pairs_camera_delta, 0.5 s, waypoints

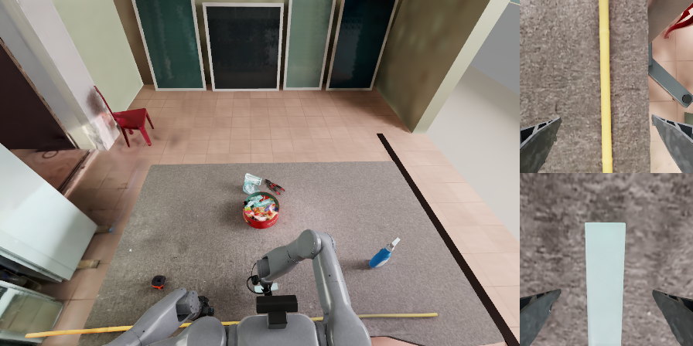R 32 601 1235, -1 69 72, -15 -72 68, 82. L -245 662 1059, 20 68 71, 2 72 -69, 82. Camera 1326, 1 -69 -72

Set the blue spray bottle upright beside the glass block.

R: position x=+1 y=-14 z=-16 rotation rx=-0.2 ry=+0.0 rz=-0.1 grip=+1 | L: position x=+0 y=+0 z=+0 rotation rx=+0.3 ry=-0.1 rz=+0.0 grip=+1
